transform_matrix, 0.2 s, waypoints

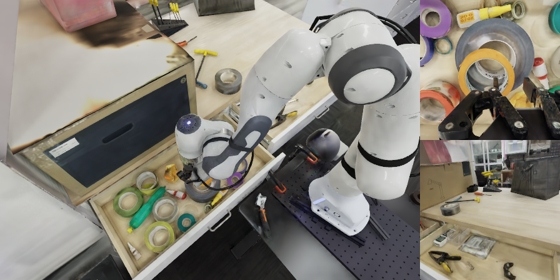R 394 347 -43, -1 1 -100, 0 100 1, 44. Camera 72 540 800, 41 -35 -84, -65 -76 0
matrix: -1.000 0.003 -0.007 0.394 0.003 1.000 0.011 0.347 0.007 0.011 -1.000 -0.043; gripper: 0.044

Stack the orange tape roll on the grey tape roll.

matrix: -1.000 0.008 0.001 0.400 0.008 1.000 -0.002 0.353 -0.001 -0.002 -1.000 -0.059; gripper: 0.045
